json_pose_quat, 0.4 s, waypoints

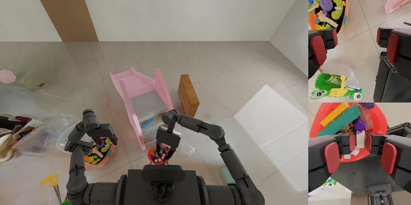R 301 -33 467, -32 13 -94, -38 -93 0, 39. L 384 441 520, 1 2 -100, 1 -100 -2, 106. Camera -65 25 1623, 63 2 -77, 2 -100 -1
{"right": {"position": [0.301, -0.033, 0.467], "rotation": [0.032, -0.966, 0.191, 0.172], "gripper": 0.039}, "left": {"position": [0.384, 0.441, 0.520], "rotation": [0.008, -1.000, -0.003, -0.005], "gripper": 0.106}}

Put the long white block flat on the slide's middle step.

{"right": {"position": [0.301, -0.033, 0.465], "gripper": 0.050}, "left": {"position": [0.385, 0.440, 0.521], "rotation": [0.007, -1.000, -0.004, -0.005]}}
